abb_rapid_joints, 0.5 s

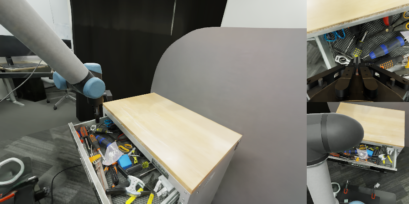R joints -164 -59 112 -143 -90 30, 494 281 -24, -1 0 -100, -24 -97 0, 1. Camera 316 -367 383, 61 68 -40, 77 -63 9
MoveAbsJ [-163.9,-59.1,112.1,-142.6,-90.0,29.9], vmax, fine, tool0;
g_MoveTo 1.0;

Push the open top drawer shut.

MoveAbsJ [-163.5,-65.4,129.4,-160.5,-92.0,22.8], vmax, fine, tool0;
g_MoveTo 0.0;
